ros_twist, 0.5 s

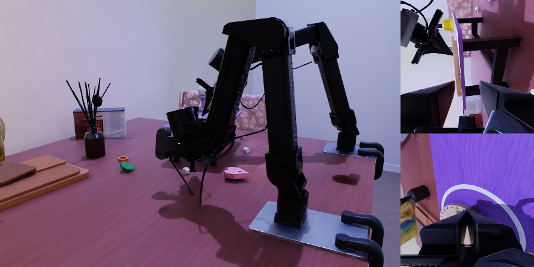R 404 3 141, 51 30 -81, -77 -27 -58, 0. L 319 177 115, 47 -87 -14, -1 15 -99, 36. Camera -182 944 362, 52 -81 -25, -84 -54 0

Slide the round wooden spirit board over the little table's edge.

right_twist: {linear: {x: 0.000, y: 0.000, z: 0.000}, angular: {x: 0.00, y: 0.00, z: 0.00}}
right_gripper: {position: 0.000}
left_twist: {linear: {x: 0.037, y: 0.031, z: -0.006}, angular: {x: -0.19, y: 0.06, z: -0.26}}
left_gripper: {position: 0.036}
